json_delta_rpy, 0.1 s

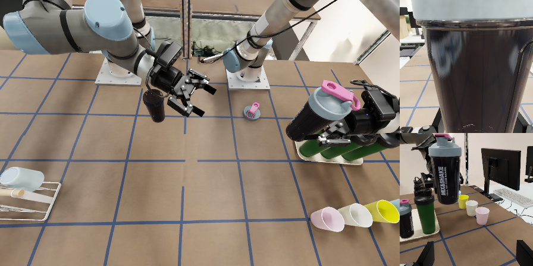R 503 77 332, 40 88 -26, 91 -42 0, 88. L 559 353 302, -4 -96 -27, -100 4 0, 69. Camera 819 15 709, -50 7 -86, 2 100 6

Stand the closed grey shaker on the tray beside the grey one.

{"left": {"position": {"x": -9.8, "y": 29.4, "z": 4.4}, "rotation": {"roll": 0.0, "pitch": 0.0, "yaw": 2.6}, "grip": 0.33}}
